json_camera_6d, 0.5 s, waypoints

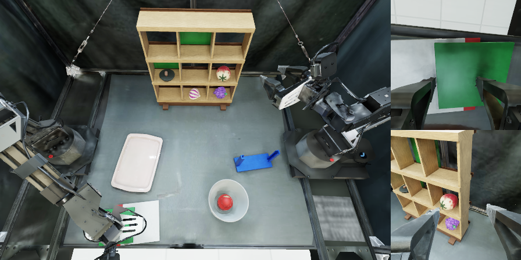R 223 -164 552, -53 -67 53, 85 -46 26, 61. L -233 313 625, -12 46 88, -99 3 -15, 56. Camera 723, 2 -46 -89
{"right": {"position": [0.223, -0.164, 0.552], "rotation": [-0.071, -0.584, -0.809, 0.846, -0.465, 0.261], "gripper": 0.061}, "left": {"position": [-0.233, 0.313, 0.625], "rotation": [0.095, 0.885, -0.456, -0.988, 0.029, -0.150], "gripper": 0.056}}

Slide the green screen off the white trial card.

{"right": {"position": [0.223, -0.164, 0.552], "rotation": [-0.072, -0.585, -0.808, 0.848, -0.462, 0.260], "gripper": 0.061}, "left": {"position": [-0.273, 0.315, 0.623], "rotation": [0.108, 0.886, -0.452, -0.987, 0.040, -0.158], "gripper": 0.055}}
